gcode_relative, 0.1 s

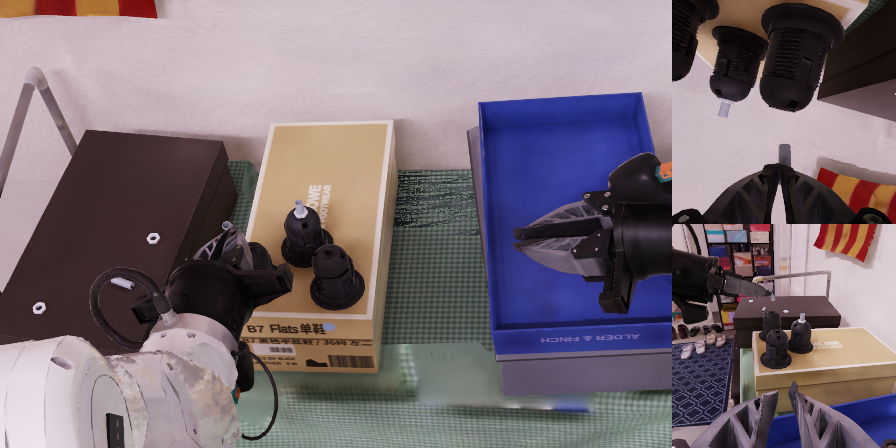R 552 -2 213, 17 93 -34, 98 -18 -1, 15. L 575 279 204, 96 5 -29, -12 97 -22, 7. Camera -2 3 957, 61 18 -78, 11 -98 -14

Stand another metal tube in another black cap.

T1 G91 G1 X0.0 Y0.0 Z0.0 A0.0 B0.0 C0.0 S15.1
T2 G91 G1 X-0.4 Y-0.8 Z0.0 A1.9 B-0.9 C-0.7 S0.0
